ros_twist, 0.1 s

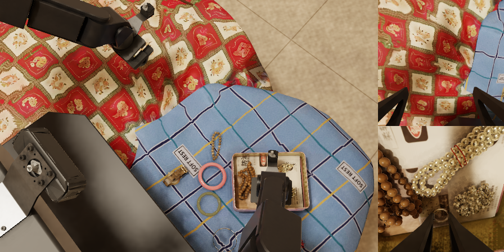R 447 -174 23, 8 -9 -99, 69 -71 12, 21. L 387 327 208, 19 2 -98, 12 -99 1, 89. Camera 137 -203 1285, 21 25 -95, 77 -64 0

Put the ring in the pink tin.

right_twist: {linear: {x: -0.005, y: 0.002, z: -0.003}, angular: {x: 0.00, y: 0.00, z: 0.00}}
right_gripper: {position: 0.000}
left_twist: {linear: {x: 0.000, y: 0.000, z: 0.000}, angular: {x: 0.00, y: 0.00, z: 0.00}}
left_gripper: {position: 0.090}
